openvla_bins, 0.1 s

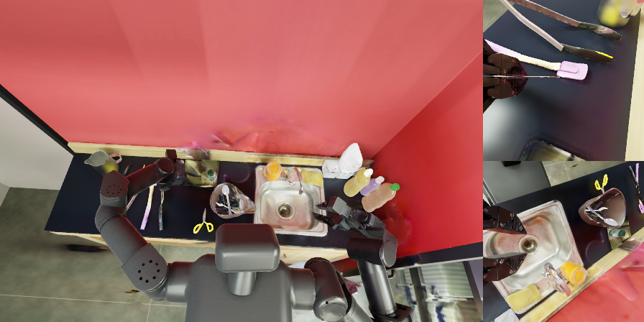R 320 210 1058, -43 1 90, 51 -82 25, 30. L -403 141 1302, -51 43 75, 82 -1 57, 2. Camera 1313, 2 -45 -89

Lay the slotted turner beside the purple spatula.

128 128 128 128 128 128 73 127 129 131 128 128 129 0
